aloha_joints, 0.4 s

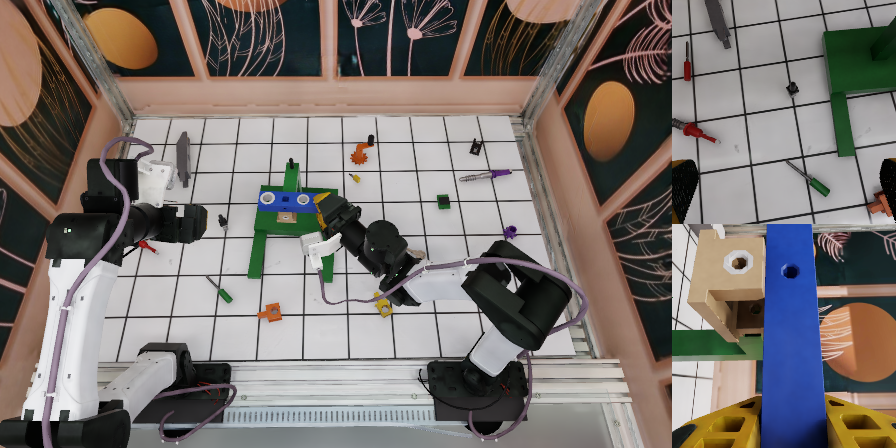R joints 49 94 33 61 7 -89, 312 19 209, 74 67 0, 1 -1 100, 24. L joints -1 57 72 -67 4 5, 245 287 277, 60 -9 -79, -14 -99 1, 93. Camera -167 -5 967, 49 -1 -87, -1 -100 1
[-0.024, 1.002, 1.248, -1.164, 0.075, 0.087, 1.00, 0.860, 1.634, 0.579, 1.056, 0.119, -1.561, 0.26]

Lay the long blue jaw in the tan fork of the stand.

[-0.024, 1.002, 1.248, -1.164, 0.075, 0.087, 1.00, 0.868, 1.681, 0.563, 1.121, 0.136, -1.564, 0.00]
